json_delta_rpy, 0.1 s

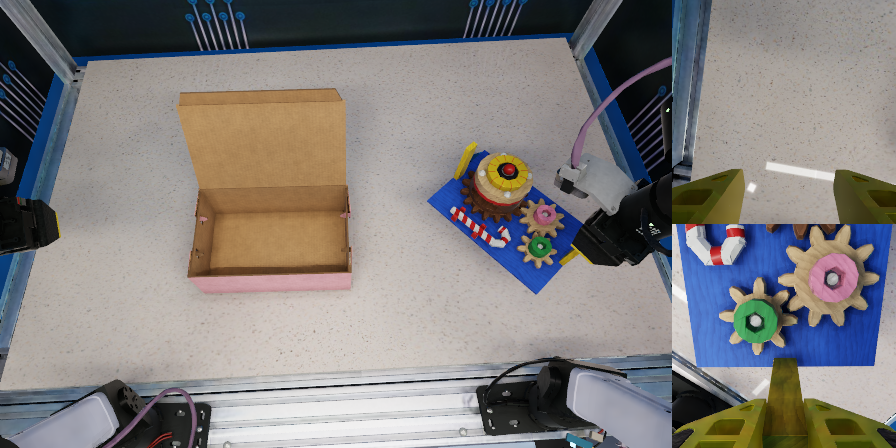R 193 -334 189, 11 9 -99, 63 -78 0, 18. L 246 415 191, 33 6 -94, 17 -99 0, 44. Camera -1 6 696, 42 -1 -91, -5 -100 -1

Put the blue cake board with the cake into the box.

{"right": {"position": {"x": -0.4, "y": 0.1, "z": -0.6}, "rotation": {"roll": 0.1, "pitch": 0.3, "yaw": 0.0}, "grip": 0.00}}
